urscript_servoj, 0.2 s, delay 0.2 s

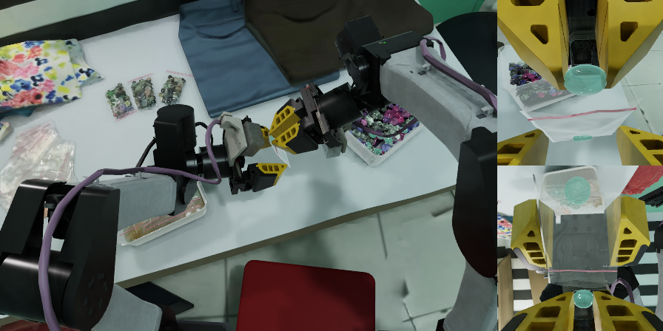R joints 19 111 85 -56 -66 100, 311 37 184, -24 88 -40, -97 -26 2, 13. L joints -7 95 33 27 64 31, 310 43 123, 25 -94 -25, -96 -26 2, 48. Camera -4 -2 745, 42 13 -90, 5 -99 -12
servoj([0.3316, 1.9346, 1.4790, -0.9752, -1.1538, 1.7407]) # right
rq_move(220) # right
servoj([-0.1170, 1.6496, 0.5720, 0.4692, 1.1157, 0.5450]) # left
rq_move(124) # left

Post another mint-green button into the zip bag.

servoj([0.3363, 1.9440, 1.4930, -0.9832, -1.1620, 1.7347]) # right
rq_move(229) # right
servoj([-0.1168, 1.6496, 0.5721, 0.4674, 1.1158, 0.5450]) # left
rq_move(136) # left
